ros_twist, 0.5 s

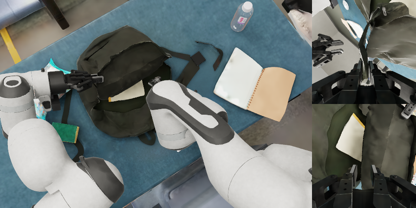R 456 -53 203, 67 15 -73, 72 13 68, 25. L 590 96 196, -33 -88 -34, 74 -2 -67, 11. Camera 250 79 1181, 16 -10 -98, -55 -84 0

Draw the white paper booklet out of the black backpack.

right_twist: {linear: {x: -0.005, y: 0.062, z: -0.111}, angular: {x: -0.02, y: 0.07, z: -0.35}}
right_gripper: {position: 0.025}
left_twist: {linear: {x: 0.001, y: 0.001, z: 0.000}, angular: {x: 0.00, y: 0.00, z: 0.00}}
left_gripper: {position: 0.000}
